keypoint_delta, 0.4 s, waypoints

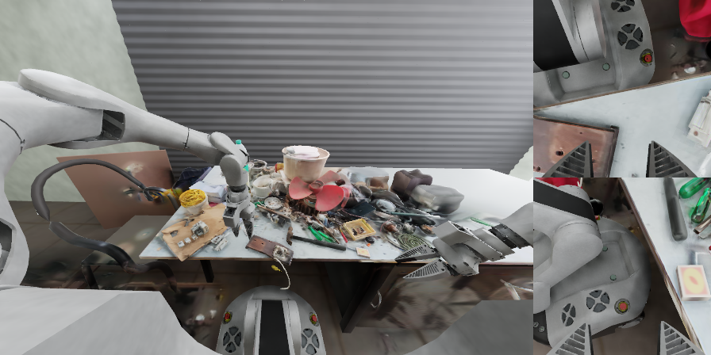R 483 514 315, -55 82 17, 29 0 96, 56. L -94 504 449, 1 100 6, -98 0 22, 48. Base. Camera 598, 0 46 89, 100 -1 0

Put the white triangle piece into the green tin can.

R500500500500500500500500500 L500500500505500499496500501 B520501499
